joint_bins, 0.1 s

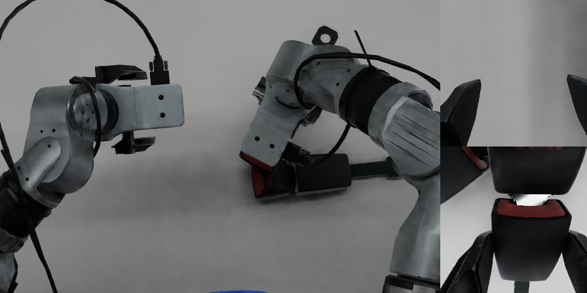R joints -97 -37 116 23 13 -15 53, 314 -99 62, 1 -1 -100, 55 83 0, 50. L joints -55 50 -44 -10 4 43 -69, 323 81 102, 22 -40 -89, -97 2 -25, 70. Camera 88 10 964, 20 -2 -98, -10 -100 0

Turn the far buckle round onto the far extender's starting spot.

136 129 114 131 127 147 135 105 128 128 128 128 128 128 128 220
